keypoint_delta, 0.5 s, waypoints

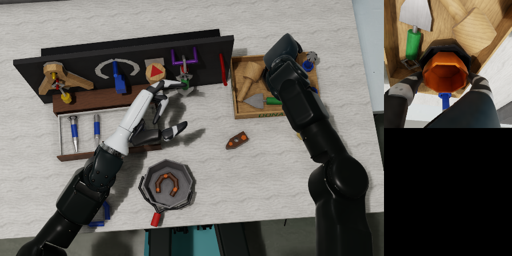R 222 1161 515, 27 96 12, -36 -2 93, 63, tips -4 50 202, 2 125 200, -12 80 139, -35 88 135, -57 99 133. L -16 983 363, 99 -15 0, -2 -12 99, 72, tips -18 60 173, -8 181 172, 5 111 123, 28 117 119, 51 127 115. Camera 1231, 0 95 30, 100 0 0

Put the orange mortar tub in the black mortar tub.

R501505502508499484493499518t501492500i501505500r500500500 L500500500499500506500501494t500500500i500500500
